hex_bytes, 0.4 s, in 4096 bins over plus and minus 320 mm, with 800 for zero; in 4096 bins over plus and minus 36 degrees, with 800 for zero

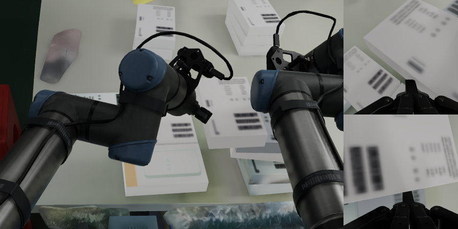R 289 714 801, -35 88 33, 3 -34 94, 0. L 138 726 777, 45 74 50, 75 0 -67, 0. Camera 924, 8 69 72, 99 -11 0

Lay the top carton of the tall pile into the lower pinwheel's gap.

87E7E982F800800800FFF7B17A77BB800800800FF4
